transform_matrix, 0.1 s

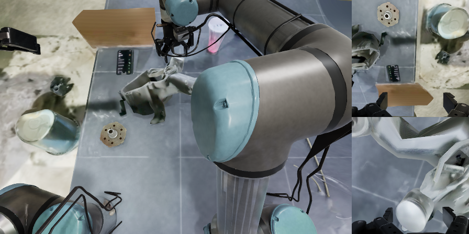R 595 7 115, -16 -6 -99, -38 93 1, 80. L 371 352 413, 49 2 -87, -2 100 2, 87. Camera 72 2 749, 38 0 -92, 1 -100 0
right matrix: -0.912 -0.376 -0.161 0.595 -0.372 0.926 -0.059 0.007 0.172 0.006 -0.985 0.115; gripper: 0.080
left matrix: -0.873 -0.019 0.487 0.371 -0.009 1.000 0.024 0.352 -0.487 0.017 -0.873 0.413; gripper: 0.087

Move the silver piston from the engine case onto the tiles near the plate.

right matrix: -0.911 -0.376 -0.168 0.593 -0.371 0.926 -0.066 0.006 0.181 0.002 -0.984 0.111; gripper: 0.040
